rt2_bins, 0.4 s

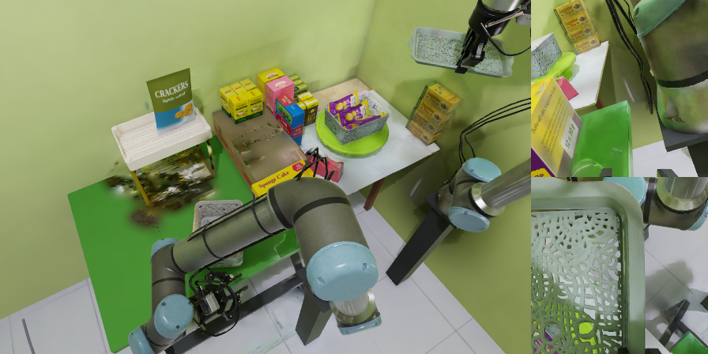R 138 -97 623, 8 -9 -99, -68 72 -13, 13. L 85 589 173, 19 -88 -43, -92 -1 -39, 32. Camera -256 701 1144, 52 -30 -80, -50 -87 0

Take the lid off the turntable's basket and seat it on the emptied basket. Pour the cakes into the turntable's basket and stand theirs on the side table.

0 180 186 113 129 130 175 255 128 128 128 128 128 128 161
